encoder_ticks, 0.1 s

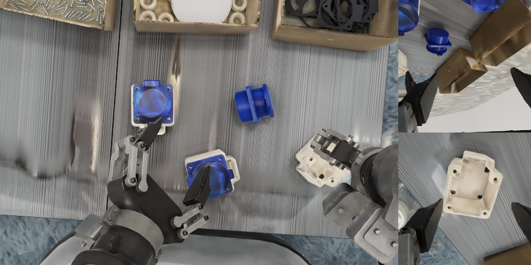R joints -4 64 -109 75 -14 -11 -25, 281 -189 80, 5 1 -100, 46 89 3, 76. L joints 32 -55 82 -97 130 -9 56, 279 31 202, 64 -29 -72, 65 71 29, 77. Camera 310 37 712, -3 -4 -100, 12 -99 4
2003,2779,809,2899,1892,1918,1766,76,2415,1418,2977,942,3524,1942,2691,77

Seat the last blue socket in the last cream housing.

2079,2783,722,2994,1735,1911,1793,76,2415,1418,2977,942,3524,1942,2691,77
